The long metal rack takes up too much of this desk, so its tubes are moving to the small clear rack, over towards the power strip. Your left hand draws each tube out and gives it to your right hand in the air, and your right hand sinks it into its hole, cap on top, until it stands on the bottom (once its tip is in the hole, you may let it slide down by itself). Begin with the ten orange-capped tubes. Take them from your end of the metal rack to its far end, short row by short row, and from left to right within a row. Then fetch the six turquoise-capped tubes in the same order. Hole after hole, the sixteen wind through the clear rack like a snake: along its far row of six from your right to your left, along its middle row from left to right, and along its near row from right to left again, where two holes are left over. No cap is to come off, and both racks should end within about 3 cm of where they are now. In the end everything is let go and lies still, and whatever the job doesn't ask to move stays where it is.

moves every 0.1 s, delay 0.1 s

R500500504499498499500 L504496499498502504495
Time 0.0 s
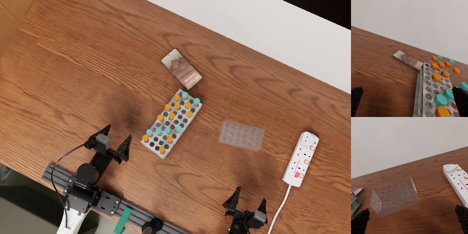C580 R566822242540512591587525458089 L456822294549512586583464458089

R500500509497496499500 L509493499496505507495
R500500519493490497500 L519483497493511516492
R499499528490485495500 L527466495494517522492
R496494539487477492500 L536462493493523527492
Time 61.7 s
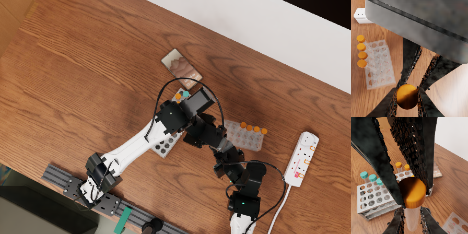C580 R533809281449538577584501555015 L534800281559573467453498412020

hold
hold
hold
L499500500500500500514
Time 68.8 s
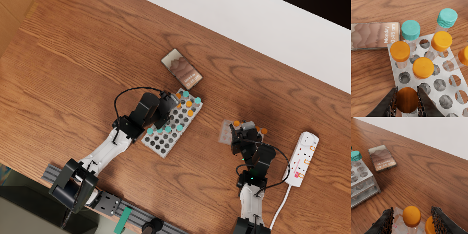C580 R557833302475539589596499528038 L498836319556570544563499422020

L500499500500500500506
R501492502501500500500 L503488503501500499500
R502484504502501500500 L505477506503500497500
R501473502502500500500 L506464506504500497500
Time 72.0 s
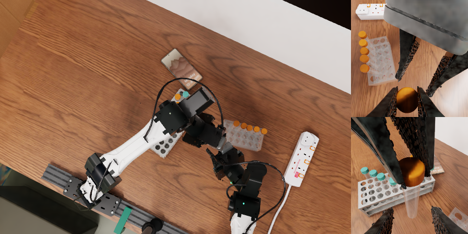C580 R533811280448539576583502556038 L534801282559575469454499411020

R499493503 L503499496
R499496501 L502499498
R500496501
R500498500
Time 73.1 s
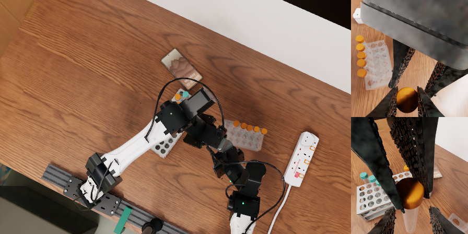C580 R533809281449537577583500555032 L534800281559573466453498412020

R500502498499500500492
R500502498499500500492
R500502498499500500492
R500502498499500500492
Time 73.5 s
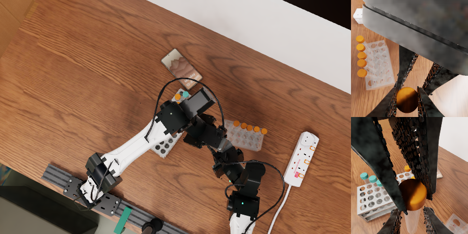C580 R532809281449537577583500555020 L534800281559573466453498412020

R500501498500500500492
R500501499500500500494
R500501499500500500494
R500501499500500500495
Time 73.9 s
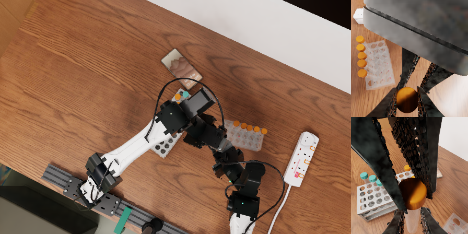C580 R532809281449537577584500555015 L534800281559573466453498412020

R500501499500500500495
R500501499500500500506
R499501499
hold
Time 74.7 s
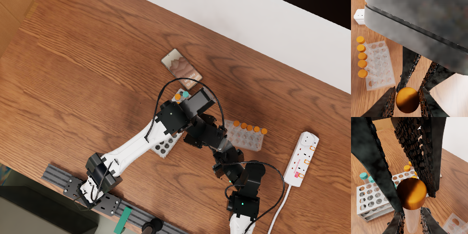C580 R532808281449537578584500555015 L535800281560573466452498412029

R499504499 L499502500
R499504500
R500503500 L498501499
R502498500 L495499501
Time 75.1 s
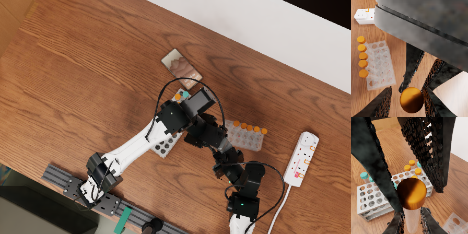C580 R532809281449537578584500555015 L535800281559573467453498412032

R505494501501500500500 L492496504
R512493506502502499500 L486492510500496499500
R518491511503504499500 L482489517500493498500
R528493526503510499500 L477490524500483497500
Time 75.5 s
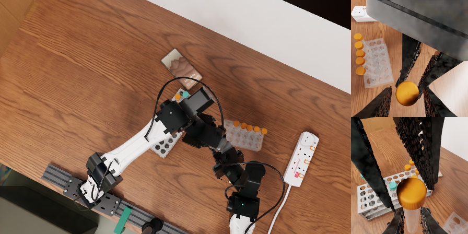C580 R533809281450537578584500554015 L533800282558574466453497412032

R533495541504514499500 L475489526500475496500
R538506550502519500500 L471489528499464497500
R541516553500522500500 L469491533497456498500
R537532542496521501500 L465503539494448499500
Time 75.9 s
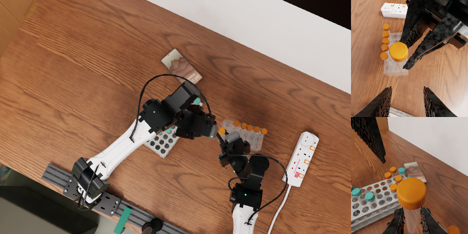C580 R541809292459533585589496545015 L527798292569570485475504403032

R533543532495519502500 L462514544492442499500
R524540519496514501500 L460530547491440499500
R517540508495509501500 L459541548492439498500
R512530504496506501500 L459552546493442498500
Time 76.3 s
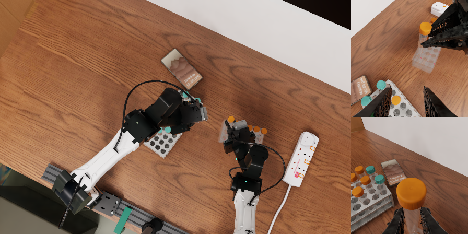C580 R549820302472534590595497531015 L520802305571567522526503404032

R511519506499504500500 L459557543493445498500
R510511505499504500500 L463554534495454499500
R508510503498503501500 L468550528497461498500
R508509502498503501500 L477545518497473500500
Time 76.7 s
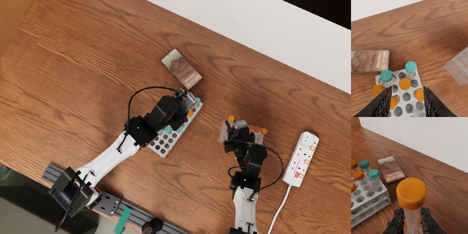C580 R549824303473534590595497530015 L511818317556566550568498426032

R507509502498503501500 L481542509496482501500
R507509501497503501500 L486527504497489501500
R507510501497503501500 L489515501499493501500
R506508501498502500500 L492509500499495500500
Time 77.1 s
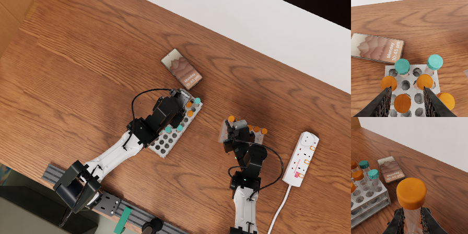C580 R549824303473534590596497529015 L507827320547567557579497438032

R505505501 L492509499499496501500
R504501500 L492510499499496501500
R503500500 L492509499499496501500
L494507499
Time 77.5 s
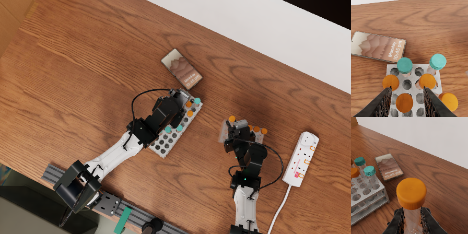C580 R550826303474535590596498528015 L506828320546567558580497440032

L497502500
hold
hold
hold
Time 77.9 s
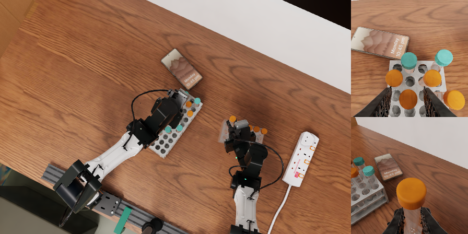C580 R551826303475535590596498528015 L505830320544568559582497442032

hold
R500501501 L500502499
R500503501 L501505498500501501500
R500508501498500500500 L501512498498501502500
R500511502 L501516498497501503500
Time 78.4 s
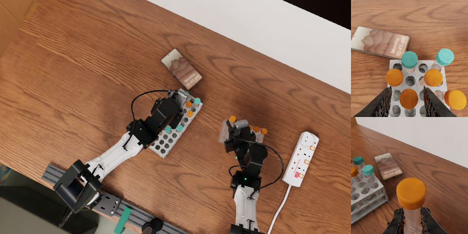C580 R551827303475536590596498528015 L505830320544568559582497442032

R500513502498499500500 L501518498497501504500
R500514502 L501518498497500503500
R500510502 L501512498498501502500
R500507502500499499500 L500507499
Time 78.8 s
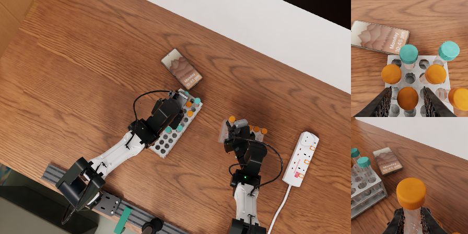C580 R551832303474538589596500528015 L505834320542570557582498442032

R499504500 L501505499
L501504500
L501504499
L501504500
L501504500
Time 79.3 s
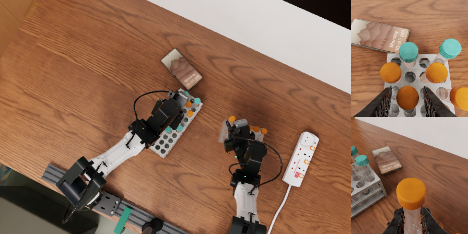C580 R551833304474539589596500528015 L505835320542571557582498442032

L501502500
hold
hold
hold
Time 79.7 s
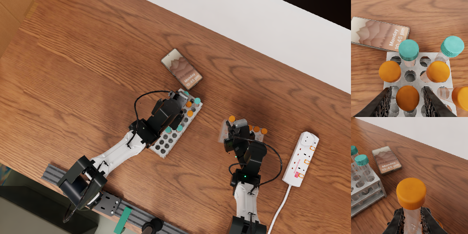C580 R551833304474538589596499528015 L505836320542571557582498442032

hold
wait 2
R499501500499499500524 L501499500500500500495
R499501500499499500524 L501499500500500500495
R500501500499500500513 L501499500500500500492
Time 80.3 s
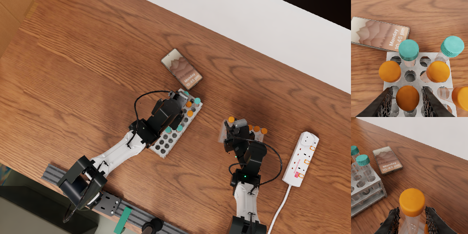C580 R551833304474538589596499529031 L505836320542571557582498442029

L500499500500500500492
L501499500500500500492
L501499500500500500492
L500499500500500500492
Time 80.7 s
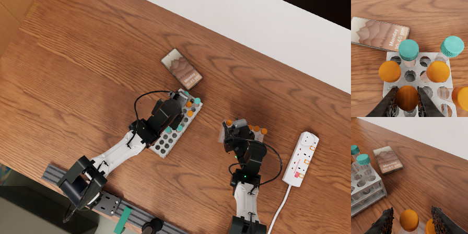C580 R551833304474538588596499529038 L505836320542571557582498442020

L500499500500500500495
L501499500500500500495
R501491503501500500500 L503488503502500499506
R502483505502500500500 L506477506503500497500
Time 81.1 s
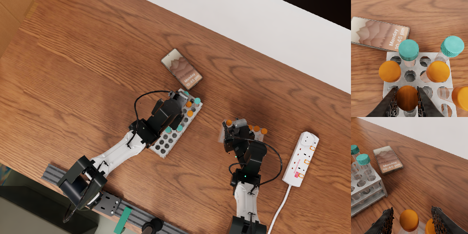C580 R551833304473539588596499529038 L505836319541571556582498442020

R501473502 L507464506503500496500
R500462500503500499500 L506454504504500496500
R498450495505499499500 L504442503505500495500
R498438494507498498500 L503431502506500494500
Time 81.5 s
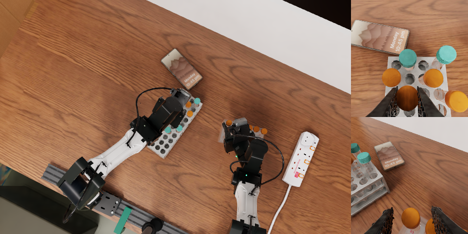C580 R550832302473545585596503529038 L506830320540573555582499442020

R496431492510496498500 L502426501506500494500
R495429490512495498500 L500428499505500495500
R491440485511492498500 L498435498504500495500
R488449481510491498500 L498440498504500495500
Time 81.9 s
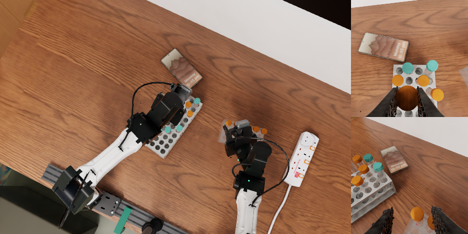C580 R549821298471546584595504530038 L506813319540573555582499442020

R486460478510489498500 L500449495504504496500
R485466476511489498500 L503457492504508496500
R484475472509488499500 L511467483504517497500
R482485468506488500500 L517474476504525497500
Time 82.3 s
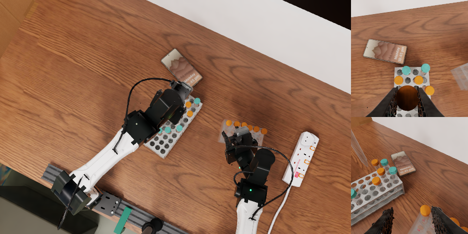C580 R547813291466543584593503537038 L506802318542573553579499439020

R482486468506488500500 L525476467504536497500
R482485469507488500500 L531476459505545497500
R483484471508488499500 L538475452506553496500
R483486473507489499500 L542479448506557496500
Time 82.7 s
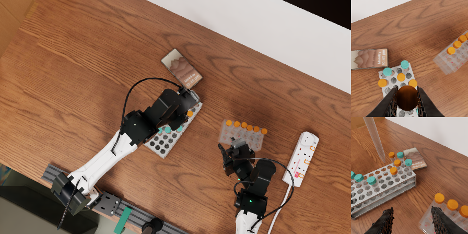C580 R543812282458542580589504545038 L512799310557573537555499417020

R484487477507490499500 L543487447505559497500
R485487481507491500500 L542494447504560497500
R485488489506492500500 L538497450504556496500
R484489496506493500500 L535497454504552494500
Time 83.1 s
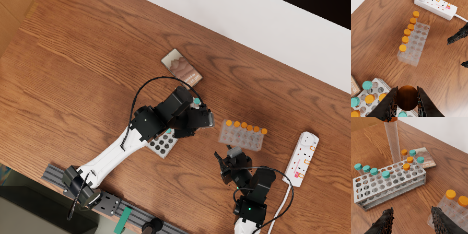C580 R540811276452541578586504551038 L525798295566575499502497400020

R483490505505495499500 L527498462503543494500
R481490511505496499500 L522499471503535493500
R483492514504497500500 L513501481502523494500
R487491515503499501500 L507502488500514495500
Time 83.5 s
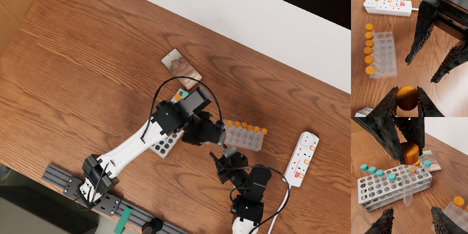C580 R535811277449540576584502555038 L533800284559576472462496408020

R492489511504500501500 L503499493500508496500
R495485509505500500500 L503497495499505496500
R497483506505500500500 L503496497499503497500
R497484505505500500500 L503497497499502497500
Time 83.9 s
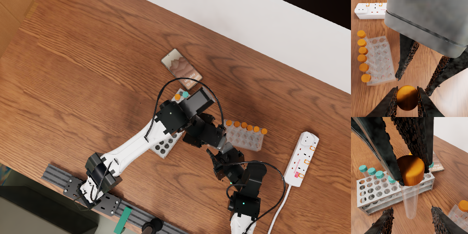C580 R534813280449541576584503555038 L533801282558575468454498411020

R497483505505500500500 L503497497499502498500
R496483505505499500500 L502497497499502498500
R497485503504499500500 L502497498
R498489502503500500500 L502498498
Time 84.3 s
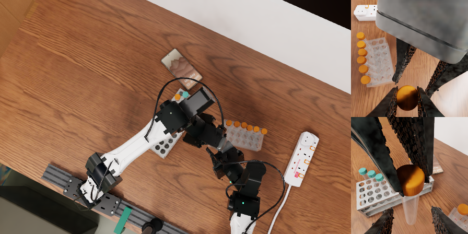C580 R533811281449540576584502555038 L534801282559574467453498412020

R499494500 L501498499
R499495499
R500496499
R500497499
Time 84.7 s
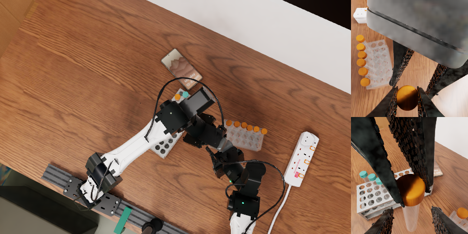C580 R533810281449538577584501555038 L534800281559573466453498412020

hold
hold
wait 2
R500500500500500500495
R500500500500500500495
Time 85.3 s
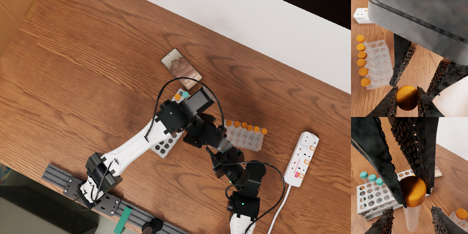C580 R533809281449538577584501555037 L534800281559573466453498412020

R500500500500500500492
R500500500500500500492
R500500500500500500492
R500500500500500500492
